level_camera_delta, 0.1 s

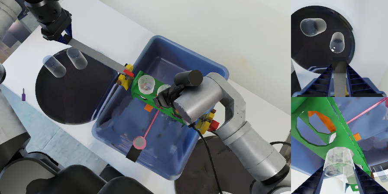R 73 728 222, -17 95 26, -87 -1 -50, 62. L -303 717 437, -1 100 -1, 51 1 86, 30. Camera 935, 0 96 27, 100 0 0

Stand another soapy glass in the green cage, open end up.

R499506500500500500459 L500500500500500500470
